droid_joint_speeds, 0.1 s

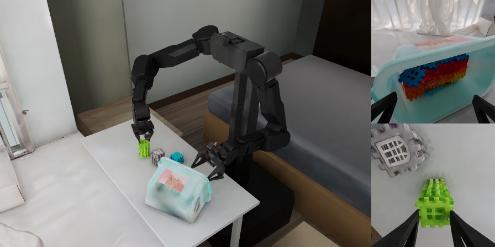R joints -68 22 91 -72 -67 23 74, 480 -84 97, -1 0 -100, 97 -24 -1, 43. L joints -9 -13 10 111 14 -5 -32, 414 296 139, 94 -1 -33, -2 -100 -2, 99. Camera 1037 1097 1081, -47 -68 -56, -83 56 0

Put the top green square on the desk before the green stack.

[-0.12, 0.26, 0.23, -0.80, -0.23, -0.42, 0.03, 0.62, 0.00, 0.00, 0.00, 0.00, 0.00, 0.00, 0.00, 0.01]
